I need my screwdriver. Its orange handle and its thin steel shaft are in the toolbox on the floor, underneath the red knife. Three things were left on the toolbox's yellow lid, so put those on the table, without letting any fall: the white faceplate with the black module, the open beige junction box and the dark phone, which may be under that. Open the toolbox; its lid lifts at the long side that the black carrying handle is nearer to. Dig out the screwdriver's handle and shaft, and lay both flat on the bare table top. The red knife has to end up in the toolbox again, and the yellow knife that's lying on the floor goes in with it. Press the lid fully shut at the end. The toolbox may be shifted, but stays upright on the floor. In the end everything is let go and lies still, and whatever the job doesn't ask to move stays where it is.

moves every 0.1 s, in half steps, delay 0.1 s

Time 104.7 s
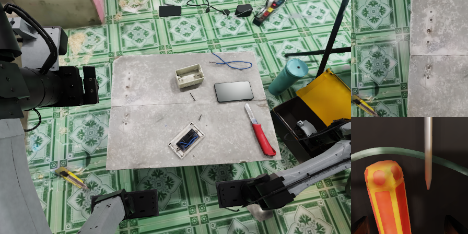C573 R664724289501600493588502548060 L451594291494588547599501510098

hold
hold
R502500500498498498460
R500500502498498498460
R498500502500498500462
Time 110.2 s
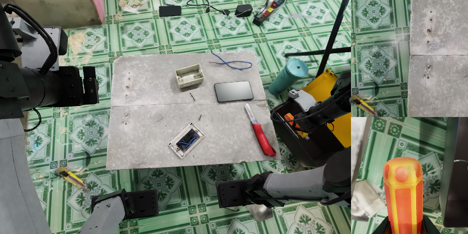C573 R610654294503600493586502551024 L451594291494588547599501510098

R434466505508512502490
R420460504508512502490
R442466507510512500490
R440468507510514502490
R430466505508514502490
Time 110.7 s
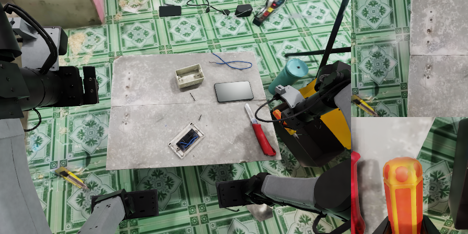C573 R599650294503600494587501550024 L451594291494588547599501510098

R418462504508512502490
R440468505508514502490
R440470503508516504490
R430470503506514504490
R418464506508512504490
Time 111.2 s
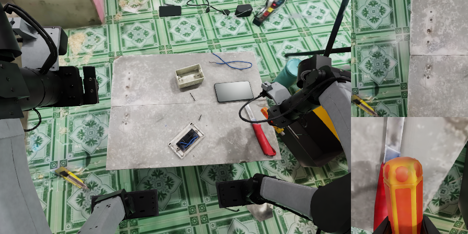C573 R582645294503600494586501551024 L451594291494588547599501510098

R440468507510514504490
R439480511510516504490
R431492513510516504490
R417502510510514504490
R444502505508516504490
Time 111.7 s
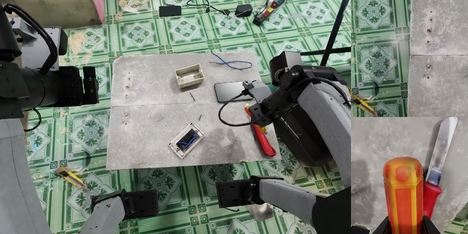C573 R569645295502600496586500550024 L451594291494588547599501510098

R464526502506516504490
R476544505506514504490
R478552499502512504490
R480544499500510504490
R486538499500508504490
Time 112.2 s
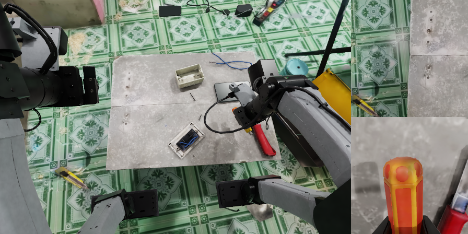C573 R564655295502600499588499547024 L451594291494588547599501510098

R490532500500508504490
R494528500500506504490
R494522502500506504490
R494516502500506504490
R494514502500506504490
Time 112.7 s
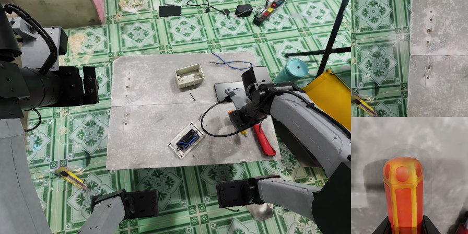C573 R563660295502600499589499546024 L451594291494588547599501510098

R494516502500504504490
R494516502500504504490
R494512502500504504490
R494506502500504504490
R494502504500504504490
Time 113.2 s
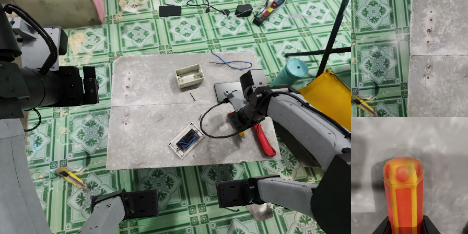C573 R563663295502600498589499546024 L451594291494588547599501510098

R494500504500504504490
R494500504502504504490
R494498506502504504490
R494498504502504504490
R494498504502504504490
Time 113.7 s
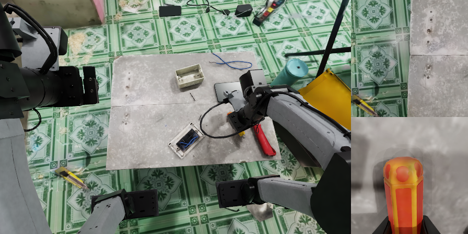C573 R563663295502600498589499546023 L451594291494588547599501510098

R494498504500504504490
R494498504500504504490
R494498504502504504490
R494498504502504504490
R494498504500504504490
R494498504500504504490
R494498504502504504490
R494498504502504504490
R494498504500504504490
R494498504500504504490
R494498504500504504490
R494498504500504504490
R494498504500504504490
R494498504
R496498504
R496498504
R498498504
R498498504
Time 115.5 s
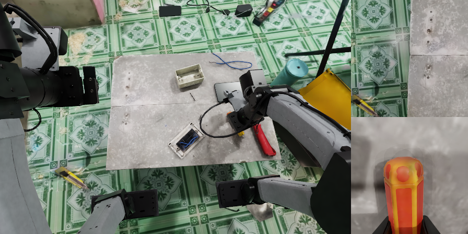C573 R563663295501600498590500544023 L451594291494588547599501510098

R498498504502500502526
R498498504502500502526
R498496504502500500520
R500496504
R502496504
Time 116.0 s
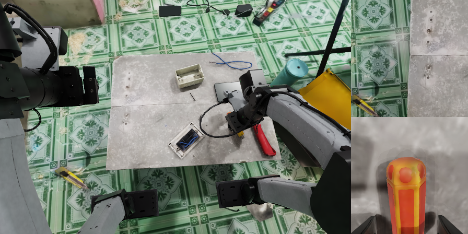C573 R562663294500600498590501544048 L451594291494588547599501510098

R502496506
R502464504
R502430504504500500500
R511388517512500501500
R520360533524500503500
R546390536528498503488
R572432534526496503488
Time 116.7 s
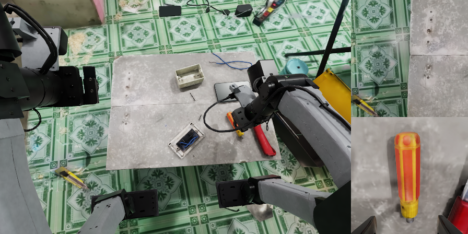C573 R565646295499600499591502542042 L451594291494588547599501510098

R585462522518492501494
R557470515514488501500
R555482519516484499500
R565496519516486499500
R581506520516488499500
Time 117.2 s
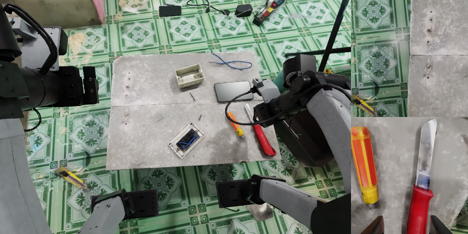C573 R579645297497600506591501541037 L451594291494588547599501510098

R560508509510488498500
R558520503506486500500
R564526505506488502500
R576532504506490502500
R554526499504488500500
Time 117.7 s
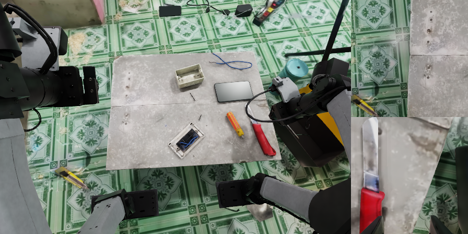C573 R594648301496599512591498541037 L451594291494588547599501510098

R554524501506486500500
R562526503508488500500
R576532504508490502500
R556520503506490502500
R558516509508488500500
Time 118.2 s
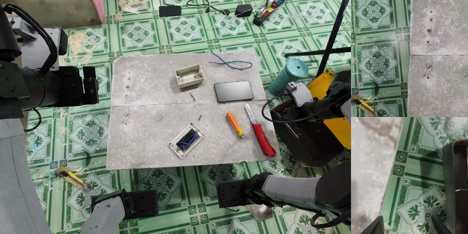C573 R607656300493599514591500543037 L451594291494588547599501510098

R571510519512488497500
R589512524514490497500
R567506519512490497500
R567508519512490497500
R573512520514492497500
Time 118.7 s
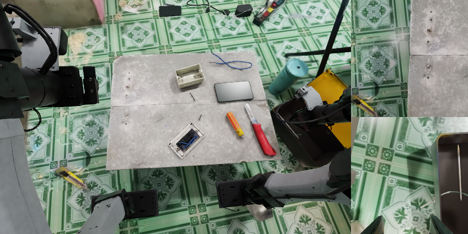C573 R618661302491598518589500545037 L451594291494588547599501510098

R589518520514494497500
R567512513510492496500
R565516517510492496500
R571522519512492497500
R583534518512494497500
